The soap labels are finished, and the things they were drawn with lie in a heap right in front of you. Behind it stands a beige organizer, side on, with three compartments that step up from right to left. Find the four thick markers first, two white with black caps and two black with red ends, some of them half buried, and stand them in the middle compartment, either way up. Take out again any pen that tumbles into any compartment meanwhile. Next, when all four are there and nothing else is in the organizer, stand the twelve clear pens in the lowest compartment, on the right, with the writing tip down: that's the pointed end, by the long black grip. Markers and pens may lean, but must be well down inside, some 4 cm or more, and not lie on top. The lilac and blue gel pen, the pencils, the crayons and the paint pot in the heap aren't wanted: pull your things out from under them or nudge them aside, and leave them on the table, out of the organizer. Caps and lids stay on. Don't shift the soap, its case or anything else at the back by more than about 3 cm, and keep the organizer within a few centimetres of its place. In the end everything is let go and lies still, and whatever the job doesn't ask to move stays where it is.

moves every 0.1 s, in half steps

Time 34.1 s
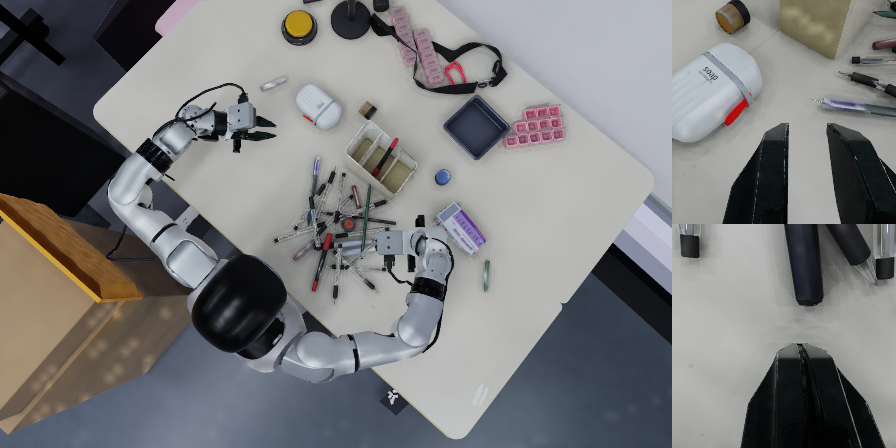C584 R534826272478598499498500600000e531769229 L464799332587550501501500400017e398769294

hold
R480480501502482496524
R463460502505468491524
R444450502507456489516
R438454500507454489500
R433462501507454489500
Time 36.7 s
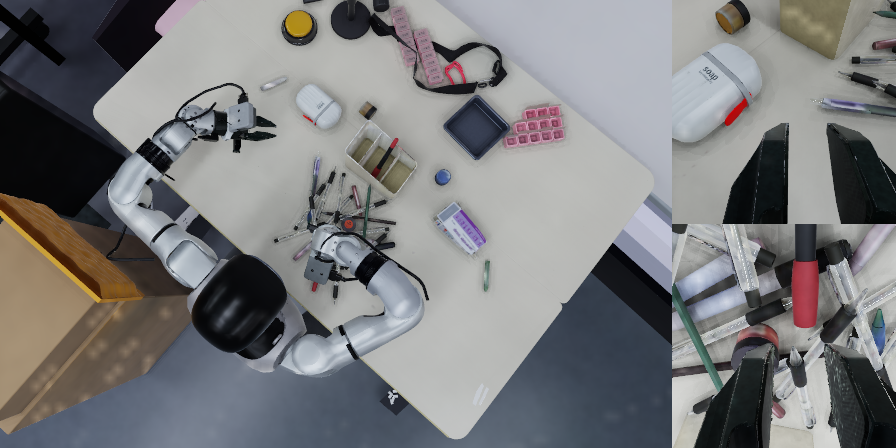C584 R493815276503599510405500531022e526756242 L464799332587550501501500400017e398769294

R499510498499494498500
R500506497
R500506497
R500506497
R500506497
R502504499
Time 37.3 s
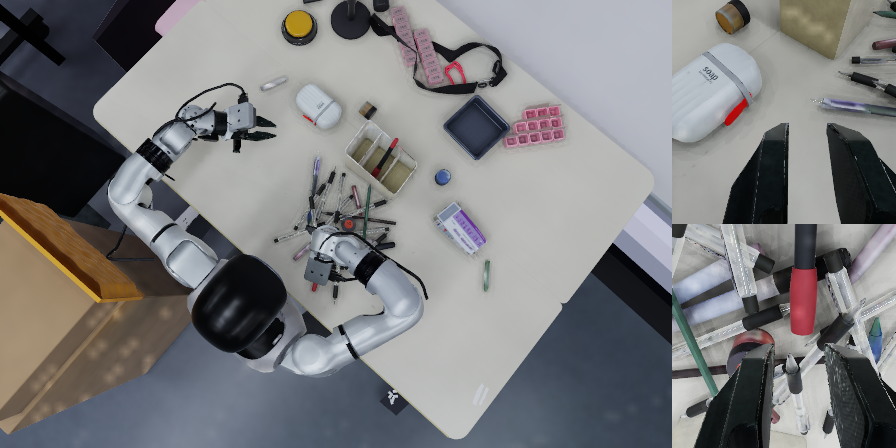C584 R492815275503600509404501529022e526757243 L464799332587550501501500400017e398769294

hold
hold
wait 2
R498518501
R497536503
R497548503498500501500
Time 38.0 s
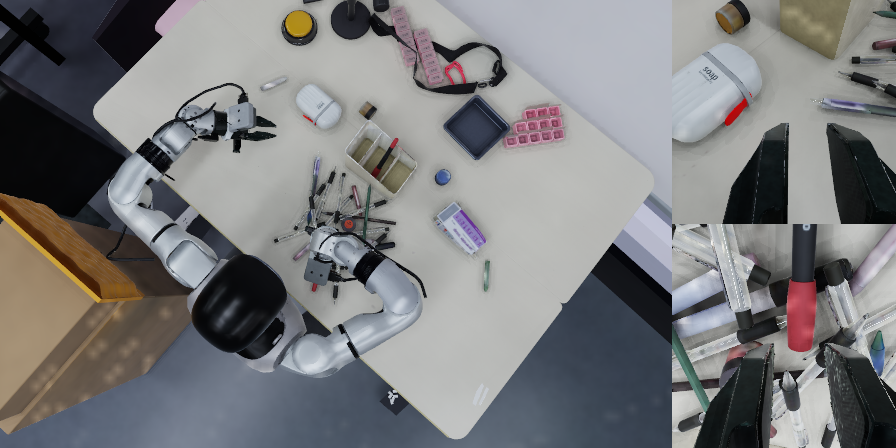C584 R491820275503600508404500528022e525759243 L464799332587550501501500400017e398769294

R501548504
R503540503
R503530503
R503524503
R503522503
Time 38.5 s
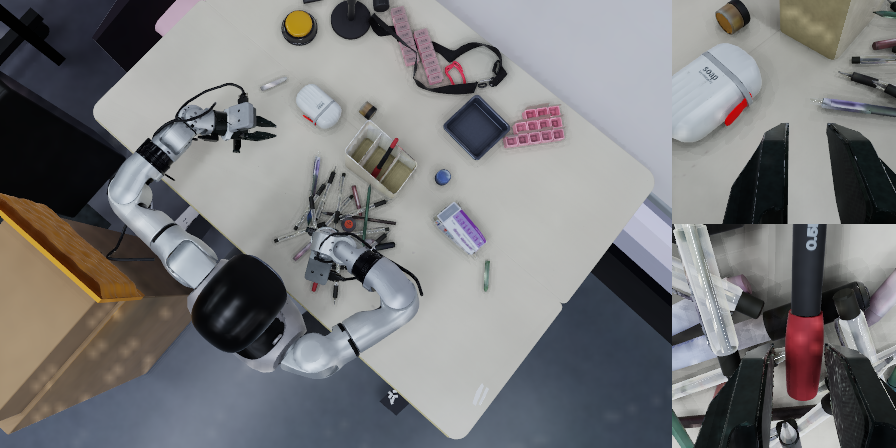C584 R491828275502600508404500529022e525764244 L464799332587550501501500400017e398769294

R503514503
R501504502
R502504496
R501504494
R502504496497500500477
